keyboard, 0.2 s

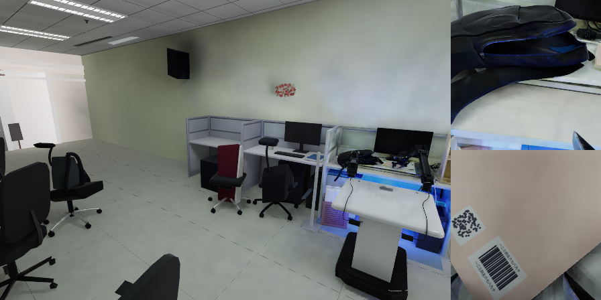R 1972 825 2498, 6 78 63, 99 1 -11, 76. L 1485 734 2479, 59 19 78, 80 -20 -56, 88. Camera 901, 0 24 97, 100 0 0

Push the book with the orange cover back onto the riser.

R> a3 r17 s7 x1
